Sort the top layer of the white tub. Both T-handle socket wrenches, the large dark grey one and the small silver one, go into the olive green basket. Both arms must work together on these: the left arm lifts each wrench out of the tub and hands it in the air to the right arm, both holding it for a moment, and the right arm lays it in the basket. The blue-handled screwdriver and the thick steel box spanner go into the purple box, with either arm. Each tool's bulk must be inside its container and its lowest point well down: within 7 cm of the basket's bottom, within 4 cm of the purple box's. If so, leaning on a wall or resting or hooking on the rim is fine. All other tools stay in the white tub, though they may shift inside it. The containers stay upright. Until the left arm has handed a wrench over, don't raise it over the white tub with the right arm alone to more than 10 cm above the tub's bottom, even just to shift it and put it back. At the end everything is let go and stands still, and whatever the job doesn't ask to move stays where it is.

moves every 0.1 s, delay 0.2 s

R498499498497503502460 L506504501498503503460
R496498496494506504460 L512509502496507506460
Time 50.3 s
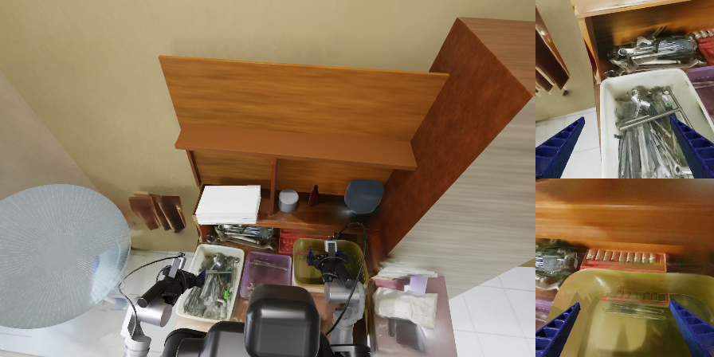C551 R563776369493557582600502506104e565772264 L426778352525558577595499470103e401751237

R492495495491509507460e506495525 L521514505494511508460
R491494494489512508460e509492532 L525519506492513510460
R493494495489512507472 L527520507491514511467
R492495496489511508488 L527520506491514511483
R493496496488512508500e583460538 L525518506492514511500
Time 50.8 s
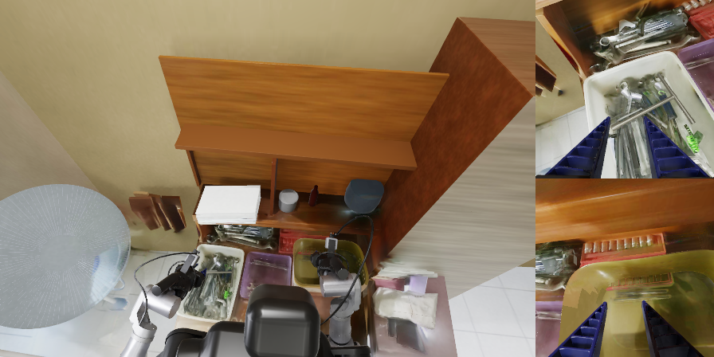C551 R561775366499569573598513488037e568768274 L435785353528569566589508454035e397750249

R499497496488511505500e591441539 L523516506492514511500
R499499494486513506500e564441536 L520514505492514511500
R501498495486514507500e537450531 L517512505492514511500
R500497498488512506500 L513510504491514511500
R498498499488512507500 L511508503491514511500
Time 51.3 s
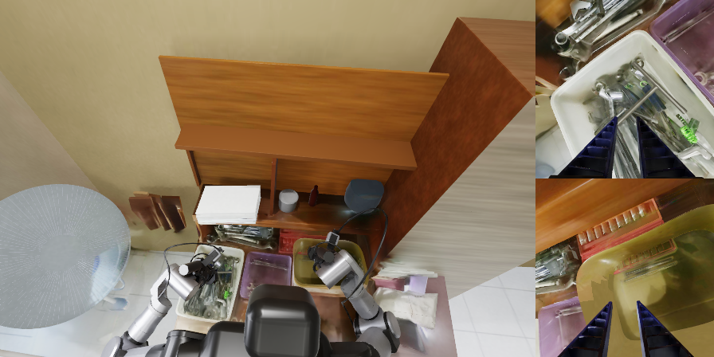C551 R557774363501582558591524465030e594751289 L446793355527582550574515434024e394749269

R498498498488513508500 L509507503492513511500
R500498498489513507500 L508506502492514511500
R500499498490514506500e504479512 L507505502492514511500
R499499499490515506500e503480511 L506504502491513511500e509483537
R499498499490515506500 L505503502491513511500e509479536
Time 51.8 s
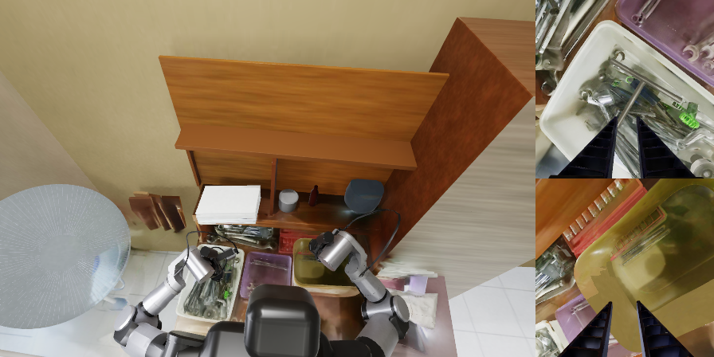C551 R556773361499592539575526440030e598737299 L451798356519593530551517415024e398746290

R499498499490515506500 L501502503492514512500
R497498498490515507500 L502503501492514511500
R498499498490515507500 L504503501492513511500
R500499498490515506500e502486505 L503502501491513511500e517479529
R500498498489516506500e503486505 L504502501491513511500e517476529
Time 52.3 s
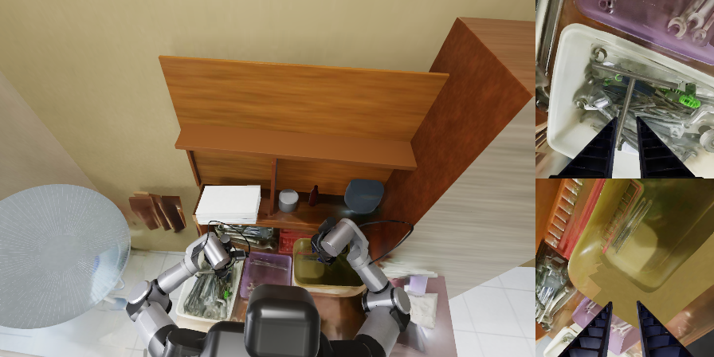C551 R554772360494598520549521416030e598730304 L454800356502599511522510403024e406739308

R499498500492513505500 L500502504494511510500
R498499500494510504500 L503503501495509508500
R498499499496505503500 L501501500497504504500
Re504492500 Le501492505
Re505492500 Le498492503
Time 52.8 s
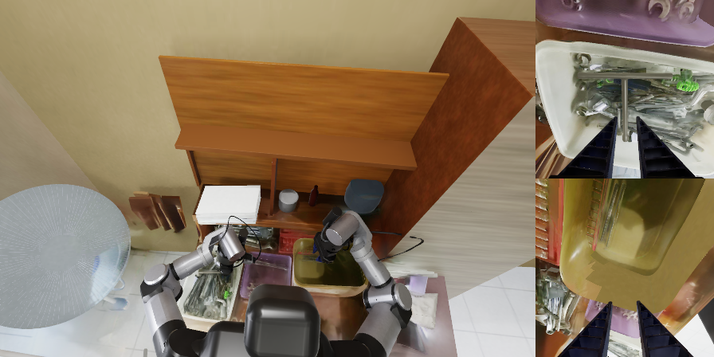C551 R554772359488599508527511404030e598726306 L455801356487599500502500400024e416732318

L498500502
L499500500
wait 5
L499512502
L499522503
L498520500
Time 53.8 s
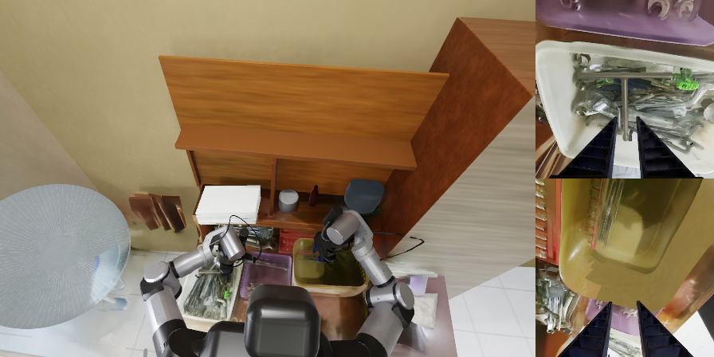C551 R553772359487599507527510404030e599725306 L455802356487599500501500400024e416731319

L498515499e499494502
L499514500e499492503
L496513501
L498511501
L499509500
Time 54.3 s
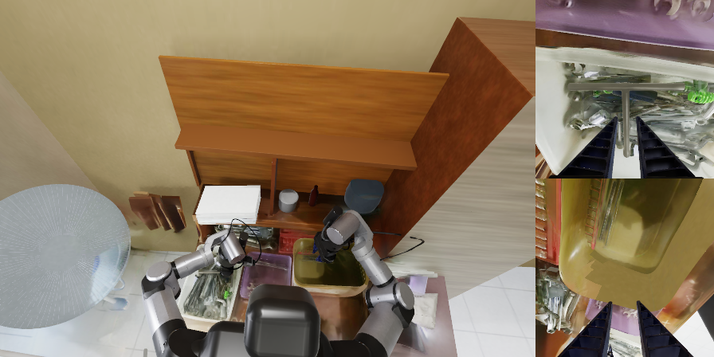C551 R553772359487599507527510404030e599725306 L455810357487599500501500400024e416731319

L499507500
L499507500e500496502
L500507499e500495503
L498505501
L499505501
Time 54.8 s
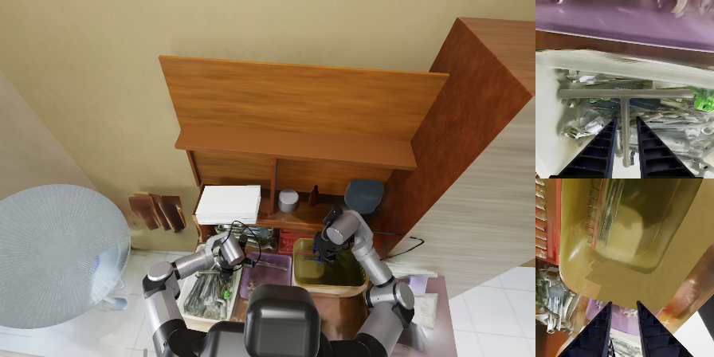C551 R553772359487599507527510404030e599725306 L454814357487599499501500400024e416731319

L500504501
L500502500500501500476
L500501499500501500476
L500501500500500500490
L500501500500500500492
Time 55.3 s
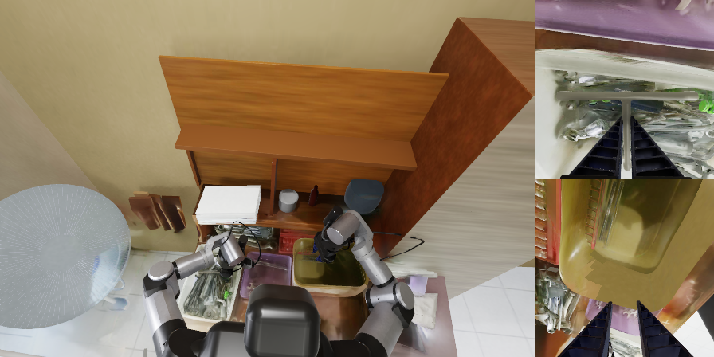C551 R553772359487599507527510404030e599725306 L454816357487599500501500400011e416731319

L500501500500500500492
L501500500500500500492
L501500500
hold
L500500500
hold
L502497500
L503494500
L507485499
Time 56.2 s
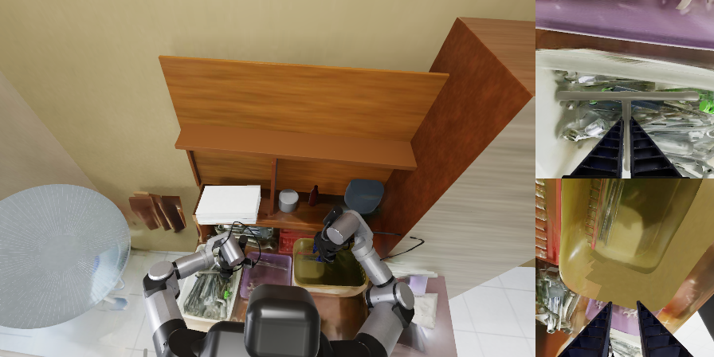C551 R553772359487599507527510404030e600724306 L454816357486599500501500400009e416731319

Re509484499 L509477499
Re511480498 L509470495501496500492
R503501500 L506467489500491500492
L504479493500494500492e496482505
L503479492501491500492e496479505
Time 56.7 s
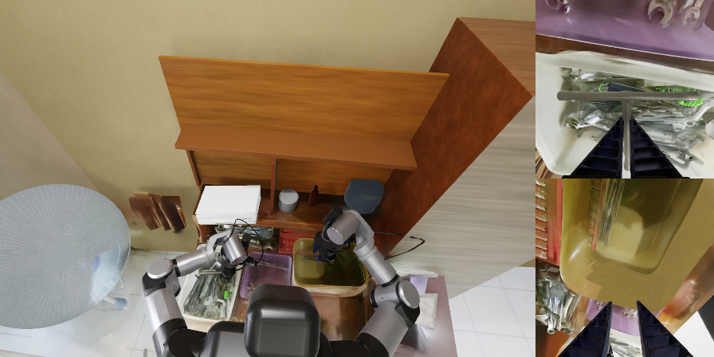C551 R554772359487599507527511404030e602720305 L457807354486599498506499400009e416728321

Re509480498 L502473486500485501492
Re509477498 L503480491500491500492
R502500501 L506481492501490500492
L511475487500483501492e502478506
R494499495500503500500 L517475491500482500492e507475509
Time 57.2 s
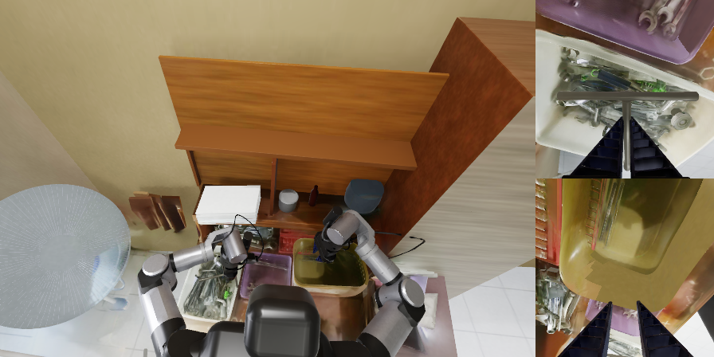C551 R554772359487599507527510404030e603716305 L459796348487599495526499403009e415721323

R489499491500505501500e506486498 L515481496501483501492
R480499485500506501500e505487498 L518488496500482500492
R477499481499508501500 L521489498499482500492
R472498478499508502500 L521491500499482500492e515485509
R472499478499508502500 L521493501500482500492e514481508
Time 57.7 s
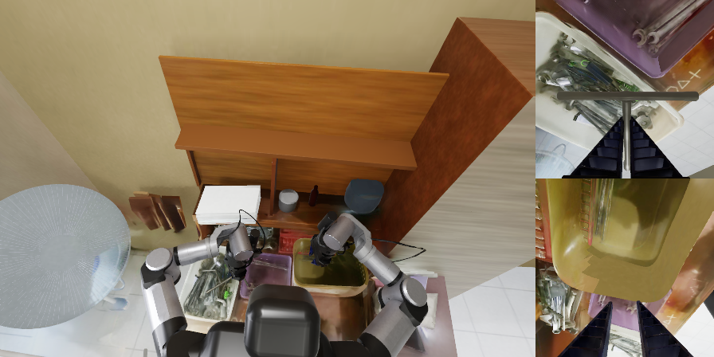C551 R549771356487599508519510402030e604714305 L466788342489599490554498416009e419715326

R472500477499507501500 L516494503501482501492
R472500477499508501500 L516495501500482501492
R472499477499508501500e494492506 L515496501499482500492
R473500477499507501500e493491507 L514495502500482500492e507490503
R471501479498507502500 L512496502500481500492e505488502
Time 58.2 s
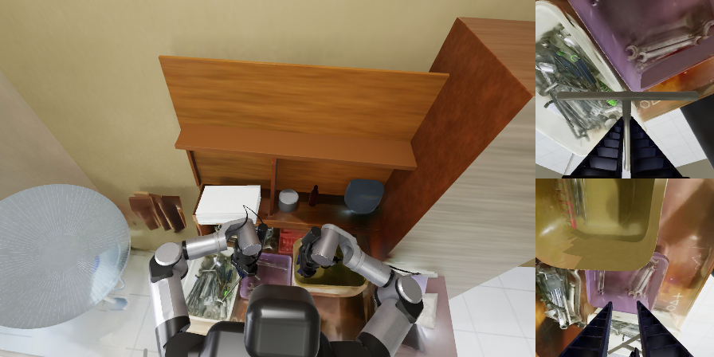C551 R533770345486599510500510400030e601715307 L477785341492599485582498442009e426710329

R470502481498507502500 L510496503500481500492
R470502484498508501500 L508497502499481500492
R472503486498508501500 L508497501500482500492
R476504489499508501500 L508497501500482500492
R479505491498508500500e485492510 L507497500499482500492
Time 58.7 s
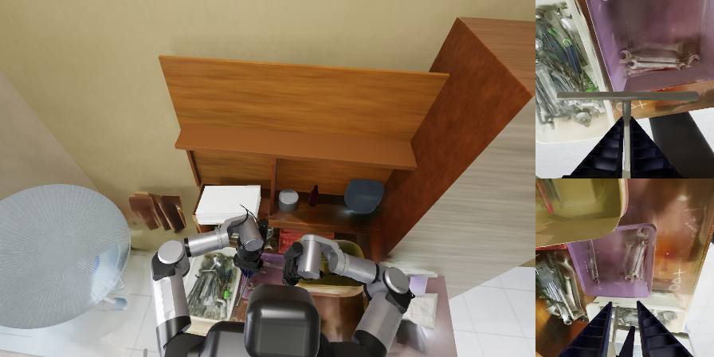C551 R517770338484598511483508402030e594715313 L483783341498598482597498474009e428708330

R483505493498507500500e487490508 L506498501499481500492
R486505496498508501500 L505498502500481500492e495494499
R489505497498509501500 L504498501500481500492e494494498
R490505497498509501500 L503498501500482500492
R493505497498508500500 L503498500499482500492
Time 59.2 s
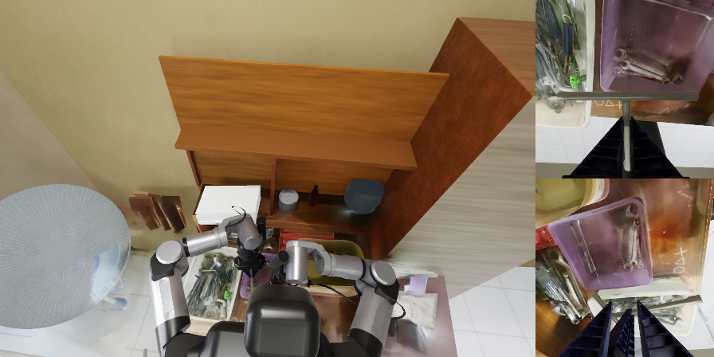C551 R506771336483598512467506406030e586715317 L487783341504598481600498510009e427707329

R495505497498508500500 L503498500499482500492
R496504498498509500500e497491503 L503498501500482500492
R497504498498509500500e498490503 L503498501500482500492
R497504498498508501500 L503498500500482499492
R497505498498508501500 L504498500500482499492
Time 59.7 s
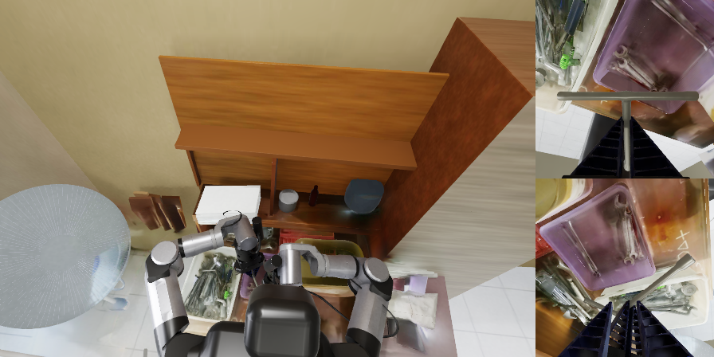C551 R502771336483598514451504413030e582715319 L489782341509598483590499543009e424706328

R498505497498509500500 L503498500499482500492
R498505496498509500500 L503498501499482500492
R498504497498506500500 L503498501500485500492
R498505497498505500500 L503498501500488500492e495505498
R501504498499503499500 L502499500500494500492e497505499
